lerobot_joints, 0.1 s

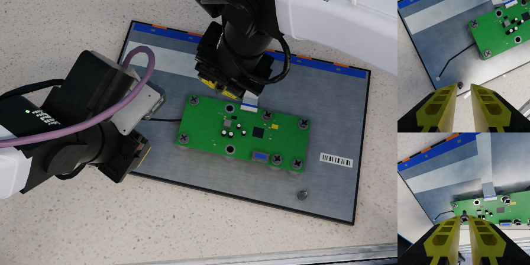R joints 37 111 89 -59 -5 71, 300 -40 96, 6 16 -99, -51 -84 -16, 13. L joints -37 80 42 -27 2 1, 230 102 67, 30 -31 -90, -67 -74 3, 22. Camera -19 31 711, 37 -5 -93, -8 -100 2
{"right_j1.pos": 37.4, "right_j2.pos": 111.4, "right_j3.pos": 89.3, "right_j4.pos": -59.4, "right_j5.pos": -4.6, "right_j6.pos": 71.1, "right_grip.pos": 14, "left_j1.pos": -36.8, "left_j2.pos": 80.4, "left_j3.pos": 42.4, "left_j4.pos": -26.8, "left_j5.pos": 2.4, "left_j6.pos": 1.0, "left_grip.pos": 24}

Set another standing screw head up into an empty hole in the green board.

{"right_j1.pos": 37.6, "right_j2.pos": 114.1, "right_j3.pos": 90.3, "right_j4.pos": -63.3, "right_j5.pos": -2.2, "right_j6.pos": 72.6, "right_grip.pos": 0, "left_j1.pos": -36.8, "left_j2.pos": 81.8, "left_j3.pos": 41.3, "left_j4.pos": -25.1, "left_j5.pos": 0.8, "left_j6.pos": 2.2, "left_grip.pos": 24}
